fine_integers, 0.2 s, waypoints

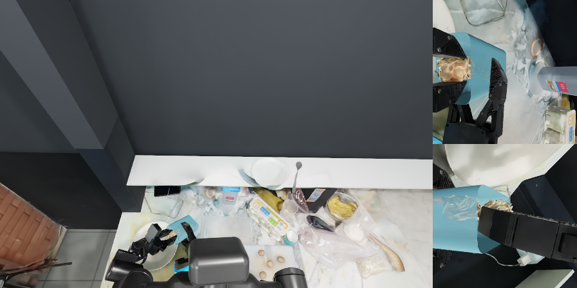R 375 173 77, 83 55 -12, 35 -35 87, 59. L 321 210 118, 52 -52 -68, -70 -71 1, 32. Camera -53 10 1303, 65 -2 -76, 0 -100 3
37540,17273,7703,14520,15688,18448,5885,32071,21039,11776,24274,-9947,10608,3158

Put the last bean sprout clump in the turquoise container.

37569,17267,7760,14506,15694,18444,1790,33234,19943,10598,24235,-9946,10662,0
